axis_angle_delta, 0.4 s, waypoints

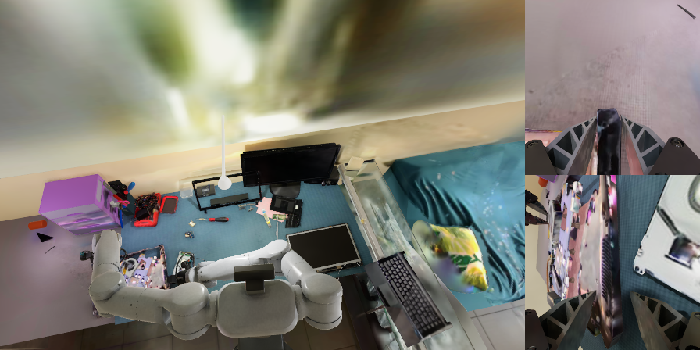R 174 394 23, 6 78 -62, 16 -62 -77, 34. L 269 743 32, -14 56 -82, 97 25 1, 24. Camera -103 -9 1352, 52 -4 -85, -7 -100 0

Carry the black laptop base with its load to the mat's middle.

right position: 0.2 0.5 -0.1; rotation: -0.04 -0.24 -0.97 1.8; gripper: 3.0
left position: -0.1 0.0 0.4; rotation: 0.09 -1.00 -0.01 2.1; gripper: 0.0
